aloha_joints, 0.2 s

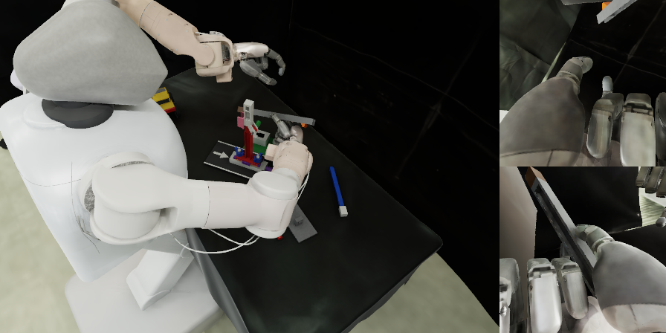R joints 74 -24 -17 57 5 10 9, 556 29 142, -3 99 12, -67 -11 73, 20, tips -43 -82 197, -41 -110 196, -22 -78 97, -3 -80 91, 16 -85 80. L joints 121 -37 -36 105 -40 -38 -27, 552 27 305, 35 -63 -69, 92 38 13, 31, tips -44 77 196, -43 117 196, -25 78 97, -3 80 93, 15 86 83. Camera -18 -594 950, 36 49 -79, 80 -61 -1
[2.105, -0.651, -0.637, 1.829, -0.703, -0.657, -0.479, 0.32, -0.044, 0.077, 0.196, -0.043, 0.117, 0.196, -0.025, 0.078, 0.097, -0.003, 0.080, 0.093, 0.015, 0.086, 0.083, 1.284, -0.424, -0.296, 0.990, 0.090, 0.181, 0.159, 0.21, -0.043, -0.082, 0.197, -0.041, -0.110, 0.196, -0.022, -0.078, 0.097, -0.003, -0.080, 0.091, 0.016, -0.085, 0.080]

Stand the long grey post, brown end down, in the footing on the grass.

[2.105, -0.651, -0.637, 1.829, -0.703, -0.657, -0.479, 0.35, -0.044, 0.077, 0.196, -0.043, 0.116, 0.196, -0.025, 0.078, 0.097, -0.003, 0.080, 0.093, 0.015, 0.086, 0.083, 1.336, -0.431, -0.323, 1.022, 0.116, 0.154, 0.122, 0.05, -0.044, -0.082, 0.197, -0.041, -0.110, 0.196, -0.022, -0.078, 0.097, -0.003, -0.080, 0.091, 0.016, -0.085, 0.080]
